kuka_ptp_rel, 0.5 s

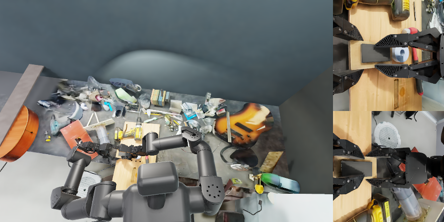R joints -70 -6 101 -95 -75 35 -14, 300 264 75, 8 67 -74, 99 -12 0, 39. L joints 7 53 -5 -89 1 -14 -81, 301 305 40, -8 -66 -75, -99 12 1, 63. Camera 32 -40 1308, 44 -1 -90, -3 -100 0

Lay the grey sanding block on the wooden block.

R: PTP_REL {A1 0.98, A2 -0.27, A3 -1.01, A4 0.02, A5 1.20, A6 0.91, A7 0.61}
R: GRIP(56.2)
L: PTP_REL {A1 -0.01, A2 -0.05, A3 -0.04, A4 0.38, A5 0.06, A6 -0.15, A7 0.07}
L: GRIP(83.9)
